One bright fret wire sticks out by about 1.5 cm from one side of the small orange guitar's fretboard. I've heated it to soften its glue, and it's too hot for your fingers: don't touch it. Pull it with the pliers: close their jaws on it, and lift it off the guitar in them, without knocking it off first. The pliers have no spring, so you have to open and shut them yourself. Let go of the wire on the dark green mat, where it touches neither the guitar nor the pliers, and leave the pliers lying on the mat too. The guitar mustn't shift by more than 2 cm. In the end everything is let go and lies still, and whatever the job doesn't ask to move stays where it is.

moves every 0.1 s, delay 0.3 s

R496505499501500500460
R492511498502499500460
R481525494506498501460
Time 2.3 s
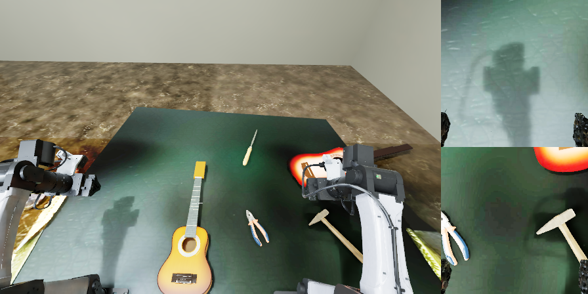C546 R585644338501590544600499499094 L383643341500588547600500501094

R471530492512497501480
R461538491518496501490
R458540496522497501500
R458544501524498501500
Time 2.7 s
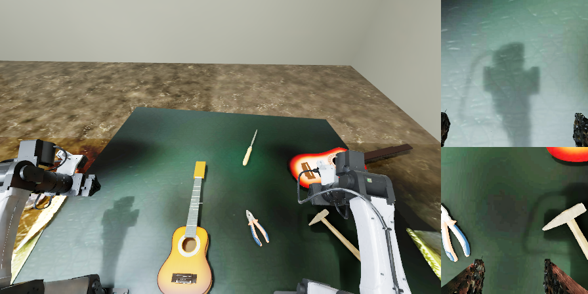C546 R579655335498591541600501503036 L383643341500588547600500501094

R460543505525500502500
R460541508526501503500
R460539509527503504500
R460537510527504506500
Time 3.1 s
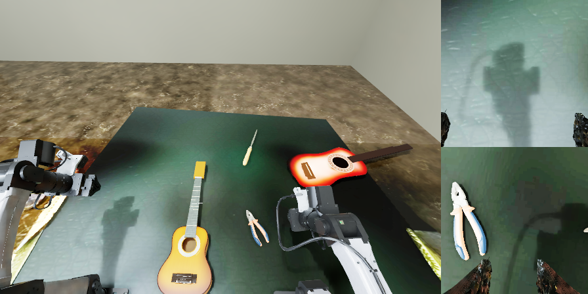C546 R563677327491586551599501515035 L383643341500588547600500501094

R460535510528505507500
R466525513526507509500
R469515515525508510500
R478501518521509511500
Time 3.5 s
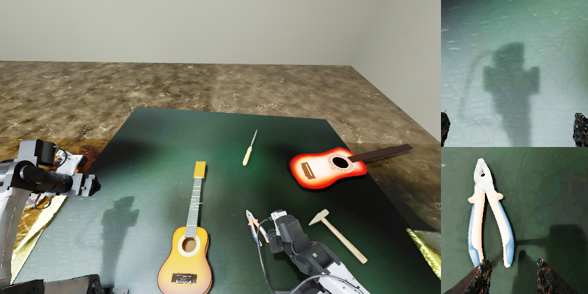C546 R549699322487578561597496526035 L383643341500588547600500501094

R483494517518508511500
R490485516515508510500
R493483514512507509500
R497486510509505506500
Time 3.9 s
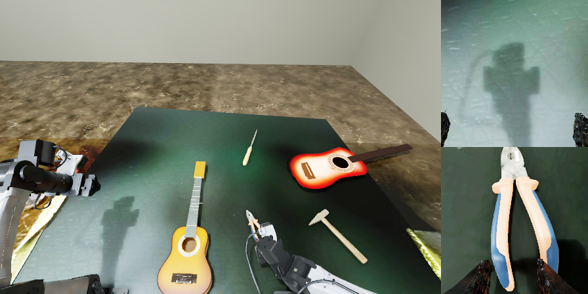C546 R542709322485569570596494526035 L383643341500588547600500501094

R500490507506504504500
R501493505505504503500
R501493505504504502500
R501494504504503502500
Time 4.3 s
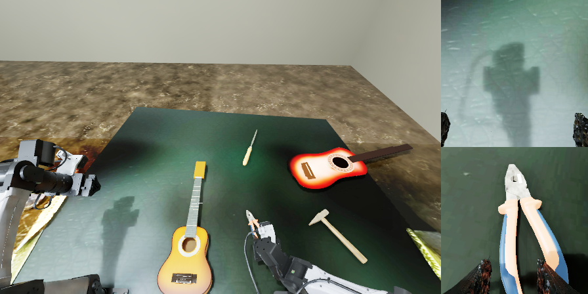C546 R540707324484564575597498523035 L383643341500588547600500501094

R501496502502502501500
R500498501
hold
hold
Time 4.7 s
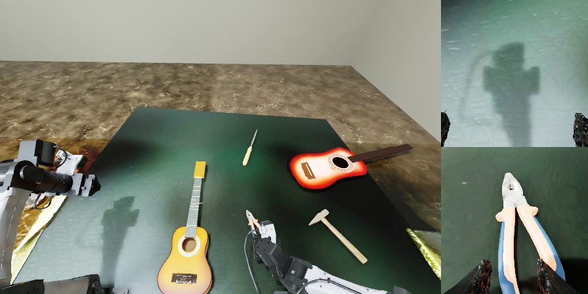C546 R540705325485561578598499520035 L383643341500588547600500501094

R498501497
R497502495
R497511495
R500519496
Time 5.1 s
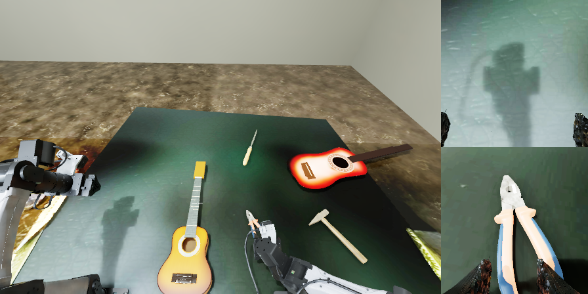C546 R540705325485560578598499519035 L383643341500588547600500501094

R502522498
R500519500
R497511503502500503500
R495508504503500503500
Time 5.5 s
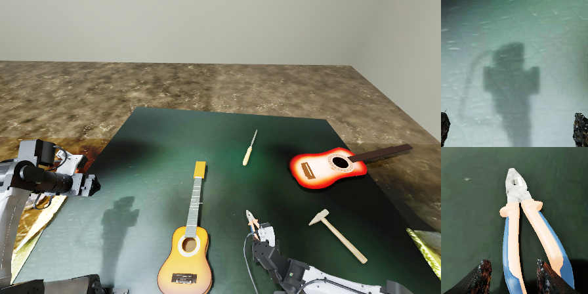C546 R540711323486562577598497520035 L383643341500588547600500501094

R496505503502500503500
R496502503502500503500
R498501501
hold
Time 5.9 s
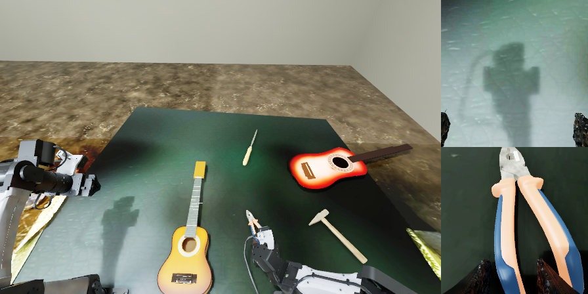C546 R540715324486561578598497519035 L383643341500588547600500501094

hold
R500502499
R501503499
R501503499
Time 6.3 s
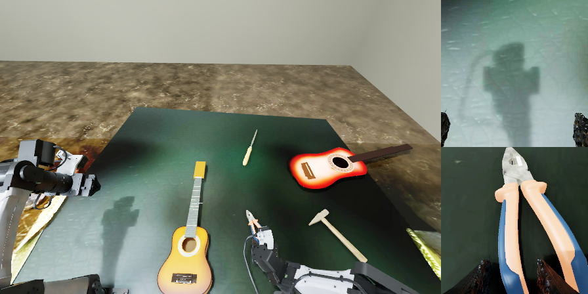C546 R539714324485559579598500519035 L383643341500588547600500501094

R501502499
hold
hold
hold
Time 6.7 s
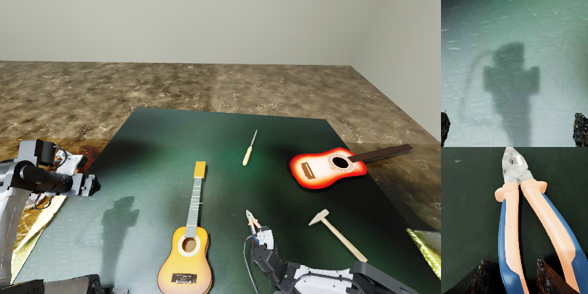C546 R539715324485560579598499519035 L383643341500588547600500501094

R500501501501499500500
R499501502503499500500
R499500502503499500464
R500500501502500499464
R501500500501499499484
R500500500501499499484
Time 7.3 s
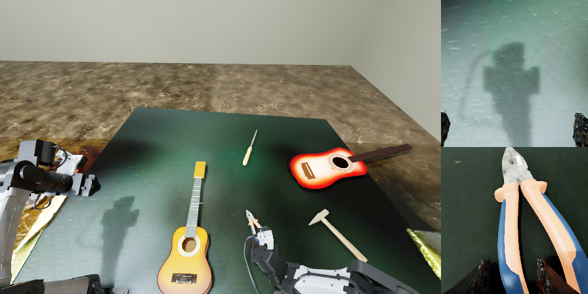C546 R539715324484558580598501519017 L383643341500588547600500501094

R500500500501499499484
R500494500500498498490 L506502502500503499460
R500488501500497497490 L511504504501505497460
R500469502499494496490 L527511509502513493462
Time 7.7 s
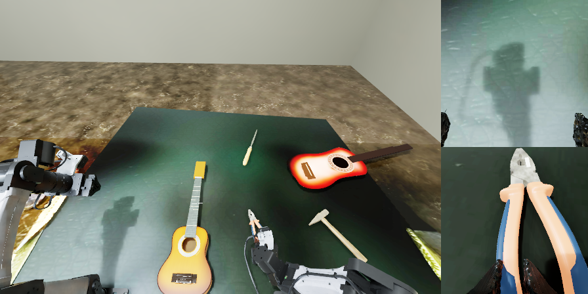C546 R539715324484558580598501519017 L383643341500588547600500501094

R498451505499491496490 L542517514503520489481
R494432509497485493490 L559520519506528485490
R493425510495479488490 L569519523509532483500
R489438510491470481490 L574518525510535481500
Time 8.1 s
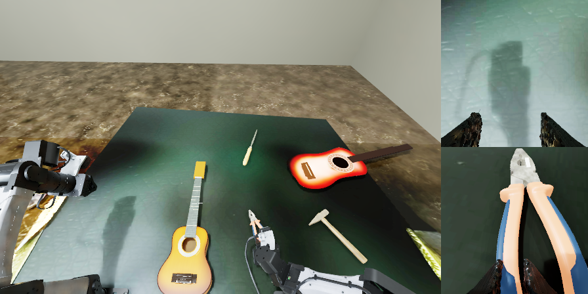C546 R540709324482558580597499523017 L388648342507589545600496494037

R484451510489462478490 L576516527512536479500
R474465513488456477490 L576516528511537478500
R466471515488452479490 L577519528511537478500
R459471519490450482490 L578518527511538478500
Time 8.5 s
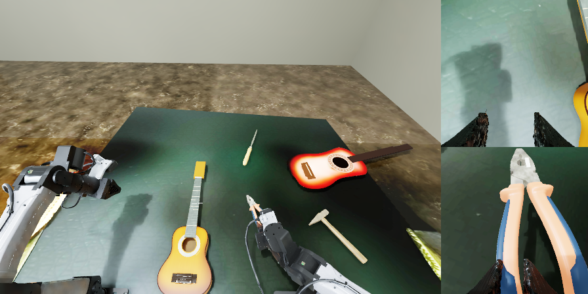C546 R538686332476562574592489539017 L409656348534584542591481463036

R457467522492450485490 L578517525511538477500
R453465526493452487490 L577516524511538476500
R452468526493453487490 L576516522511538476500
R454475522493458488490 L575513521511537475500
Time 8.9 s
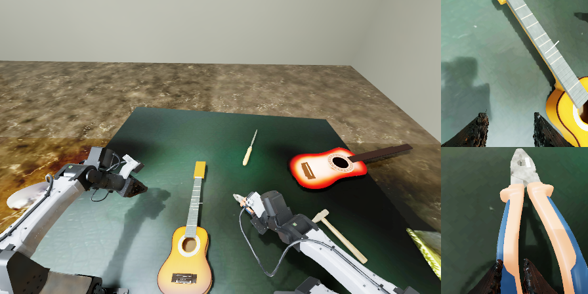C546 R530682341469581550564479574017 L431666356562573529568468434036

R458481517492462489490 L574506521513537475500
R464490508492468492490 L565498519513533476500
R466496501492473494490 L556496514511529478500
R474498493493480497490 L540493507508522482500
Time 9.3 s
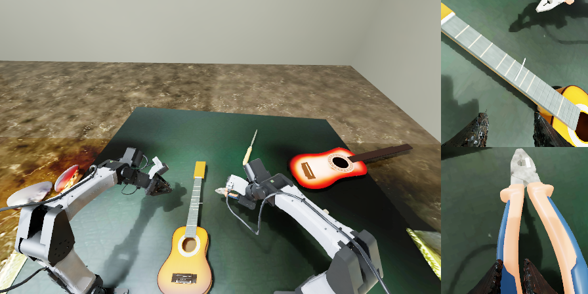C546 R516676355468589532528477593017 L453678363580560505536460416036

R480495491493485500490 L528492501505517485500
R487491490495490502490 L516491495502511489500
R491487491496494504490 L509491494500508492500
R492487491497495505490 L506493493498506494500
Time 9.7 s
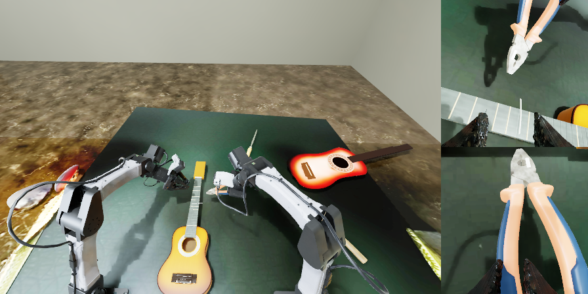C546 R508679358471593521506480598017 L467680368587548492510466406036

R491487492497496505490 L505494494497505495500
R491486493497496506490 L505496493496504495500
R491486493497497506490 L505497493496504496500
R491488494498497506490 L504497494497503496500
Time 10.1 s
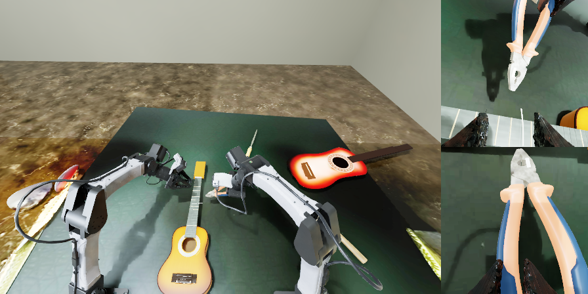C546 R508679358472594519503481598017 L468679369589545490505469405036

R494494494498498504490 L503498496498502498500
R497497495498499502490 L501498497
R498497497
R499497499
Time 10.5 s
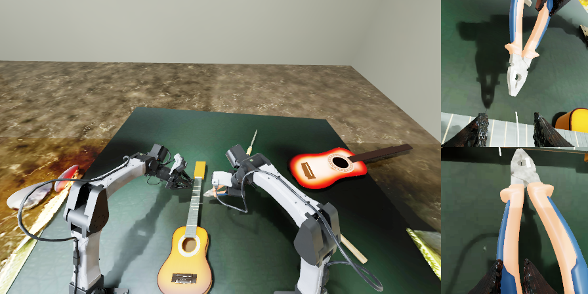C546 R506677357468593517502483598017 L469678367590542487502466406036

R499498501
hold
hold
L505499501
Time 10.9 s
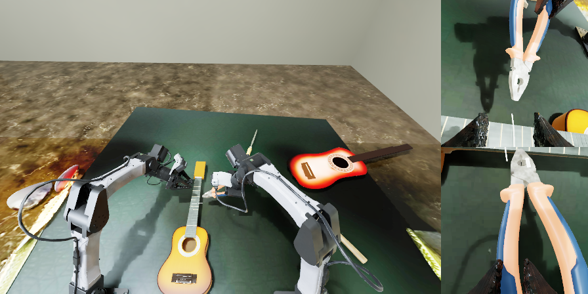C546 R506676356467593515501484599017 L469678367590542486501466406036

L509497502
L522493503501500501500
L531491505501500501500
L539491506502499502500
L541493508502498503500
L541498510502497504500
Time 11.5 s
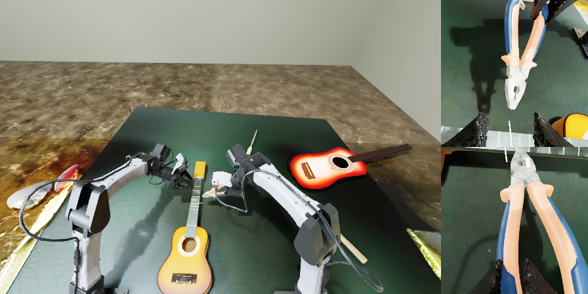C546 R506676356467593515501484599017 L474675366590541483498466406036

L542501512502496504500
L536508511502495504500
L532513509501494503500
L524513510502493503500
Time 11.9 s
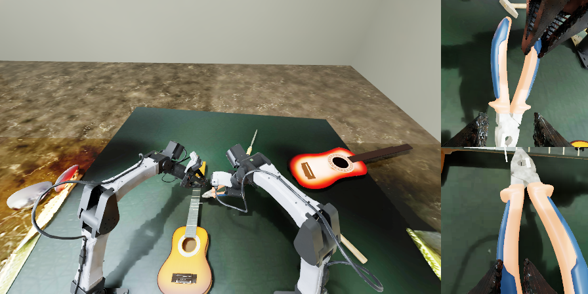C546 R506676356467593515501484599017 L489673365589541480494468406036

L520512512502493502500
L516511512503494502500
L515511511503494501500
L512510510503495501500
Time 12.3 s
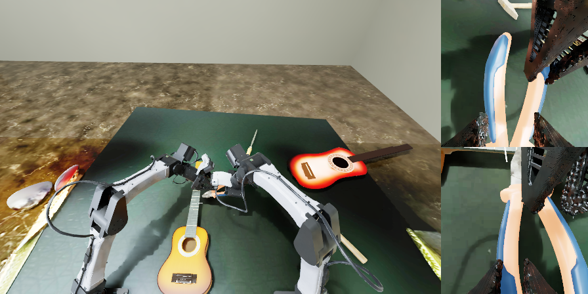C546 R506676356467593515501484599017 L498675363588543480495467406036

L511507509503495501500
L506507510502495501500
L504507511502495502500
L503507510502495502500
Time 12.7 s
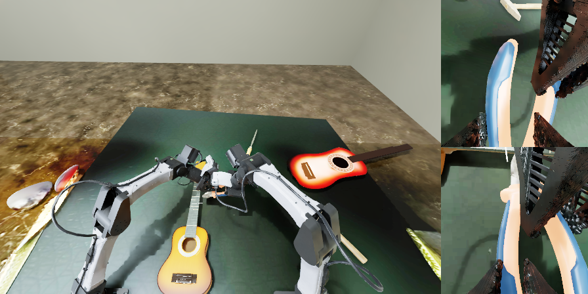C546 R506676356467593515501484599017 L501677363588543481496467406036

L503507510502496502500
L503507510502496502500
L503507510502496502500
L502507509502496502500
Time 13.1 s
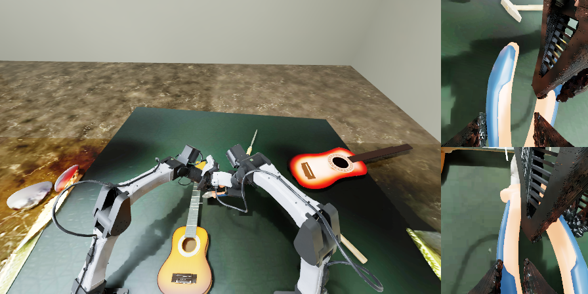C546 R506676356467593515501484599017 L502677363589543481496467406036

L501506508502496502500
R498499500 L500505505502497501500
R498499500
R498499500 L499498498
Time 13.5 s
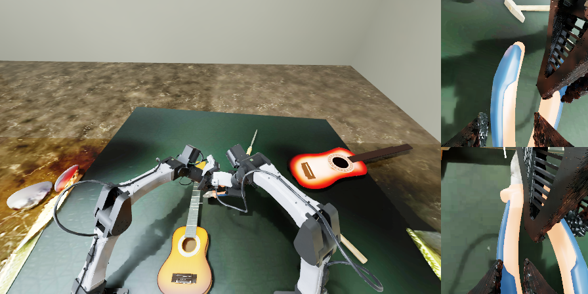C546 R507676356468593516501484599017 L502679366588544485499468405036

R498499500 L498498496
L498498496
L498497496
L499494498
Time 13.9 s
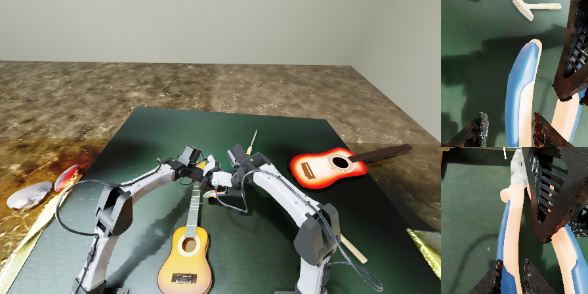C546 R506676356468593516501484599017 L503680367588545487501470405036

L499493498
L500492498
L500492498
L499492499500501499464
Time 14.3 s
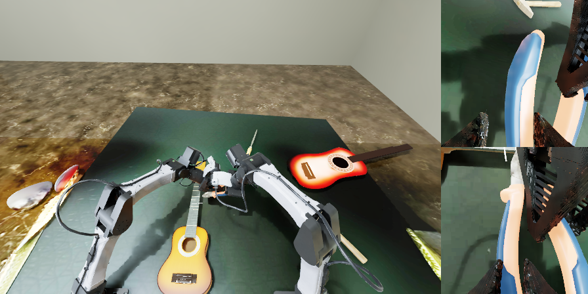C546 R506676356467593516501484599017 L503681366588545486501469405036

L500492498500501499464
L499494500501500500481
L499494500501500500481
L499494500501500500481
R499501499 L499495501500498499490
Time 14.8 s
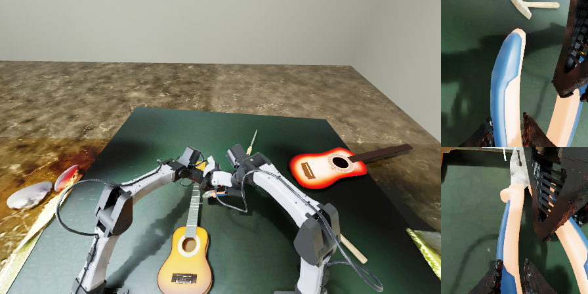C546 R506676356467593516502484599017 L503681366588544485500468405021

R499502499 L498496502498497499490
R499506499 L496500505495492498490
R499509499 L496504508493488497490
R499512499 L496507509491485496490
R500515500 L497510511490483495490
R501516501 L496511514490482495490
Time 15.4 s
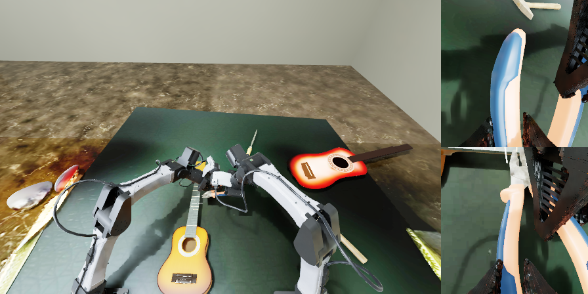C546 R505676355466593515501484599017 L501681366589544488505465407021

R500515503 L496510516490482495490
R501512504503502500490 L497506516492484496490
R501509504503502499490 L497503514494487496490
R501506503503501499490 L499500511497491497490
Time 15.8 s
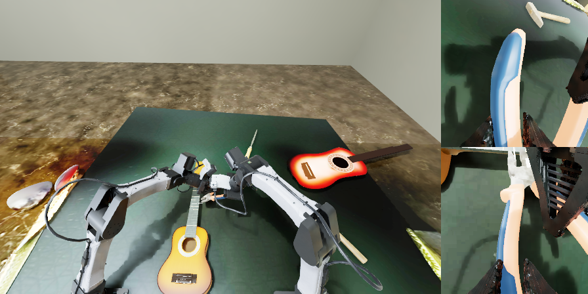C546 R504680354466593513500486599017 L499685367591541497518455413021

R502504502503501499490 L500498508499494498490
R502504502503501499490 L501498507500496498490
R503504502 L501498506501497498490
R503504501 L501498505501497498490
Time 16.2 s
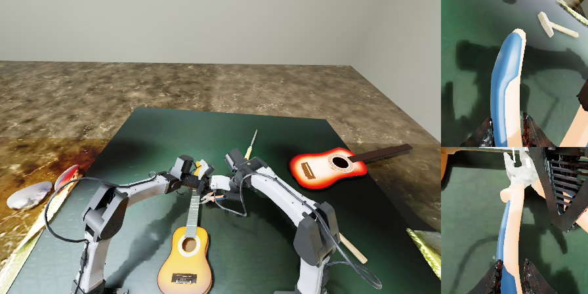C546 R504681354466593514501486599017 L498686369592540503525449417021

R504504500 L502497504501498498490
R504502499 L503496502
R505500498 L503494502
R504500498 L503495501
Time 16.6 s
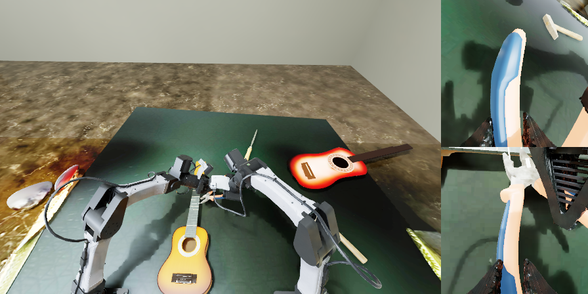C546 R504682355465592515501484599017 L497687370591540505527449418021

R504501497 L503496499
R503502497 L503497498
R503502497 L502498498
R502503497 L502498498
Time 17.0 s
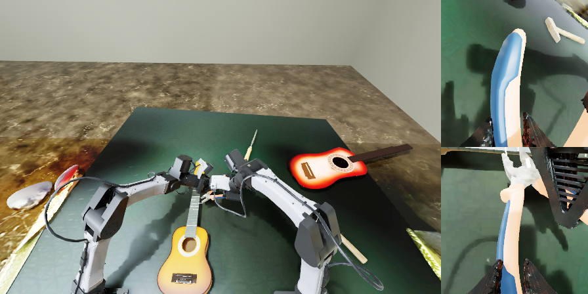C546 R504681356465592517502482598017 L498686371592540507528450418021

R502503497 L501498498
R502503497 L501498498
R502503497 L501498498
R502503497 L501498498
R502503497 L501498498
R502502497 L501498498
R502502497 L501498498
R502502497 L501498498
R502502498 L501499498
R501502498 L501498498
R501502498 L501499499
R501502499
R501502499
R501502499
R501502499
R501502499
R501502499
hold
R501502499
R500503499 L500500499
R500504498 L500501498
R500506497 L500503498
R499508497 L499505497
R499509499 L498505499
R498509501 L497506501
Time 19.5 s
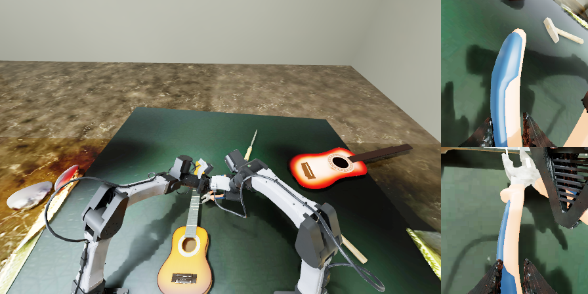C546 R504682355466593517502483599017 L498687370592539506527449418021

R497509502 L496505504
R497509503 L496505504
R497509503 L496505505
R497509504 L496505506
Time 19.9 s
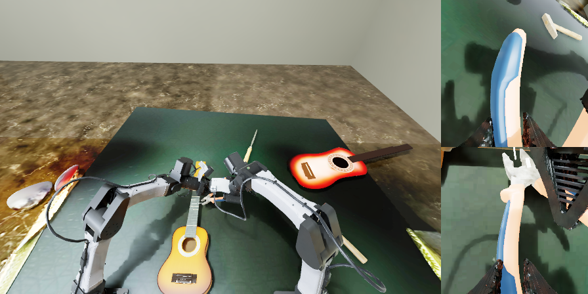C546 R504684353466593516502484599017 L498689368592539505526449418021

R498508505 L497504506
R498507505 L497503507
R498507505 L497503507
R499506505 L497502507
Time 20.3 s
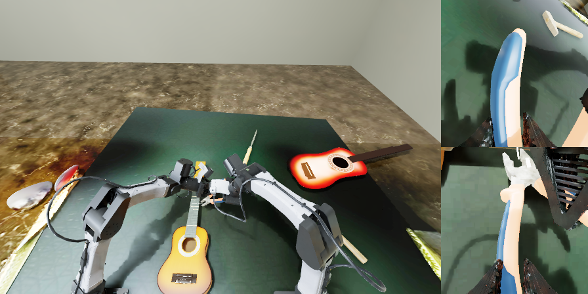C546 R504685353466593515501484599017 L498690368592540505526449418021

R499506504 L497502507
R499506505 L497502507
R499506505 L497502508
R499505505 L499501507
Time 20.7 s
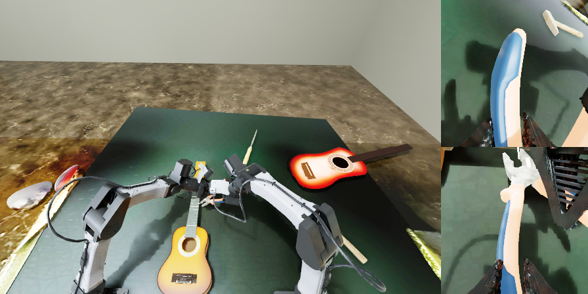C546 R504685353466593515501484599017 L498691368592540505526449418021

R499505504 L500501506
R499504504 L500500505
R499503503 L499499504
R499502503 L500499503
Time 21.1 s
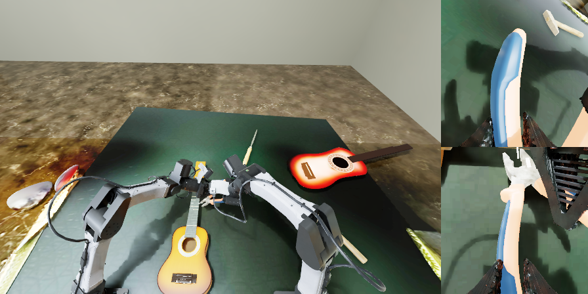C546 R504686353466593516501483599017 L498691368592539505526449418021

R499503502 L500500502
R500503501
R500502501
hold
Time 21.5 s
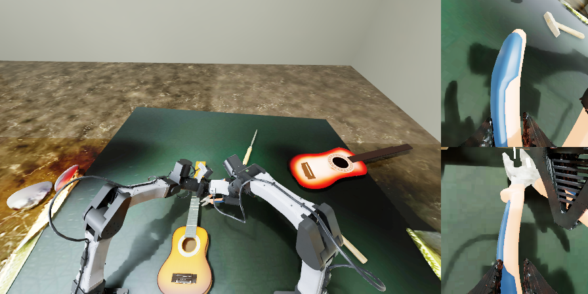C546 R504686354466593517501482598017 L497691369592539506526450417021

hold
hold
hold
hold
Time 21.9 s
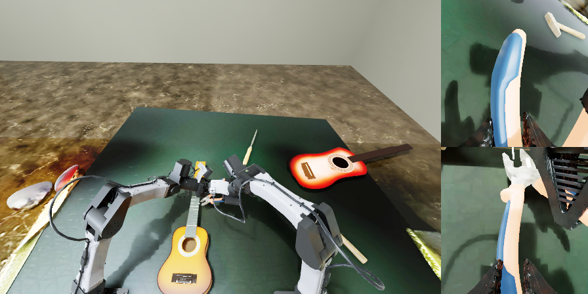C546 R503686354466593517501482598017 L497692369592539506527450418021

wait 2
R500500499 L501498499501502500490
L502497497503504501490
R500500498 L504497494506509502490
R501500498 L505496490508513502490
R501500497 L506496487510516503490
R501500495 L507497484511518503490
R501501494 L507498481512519503490
R502501492 L507498479512520503490
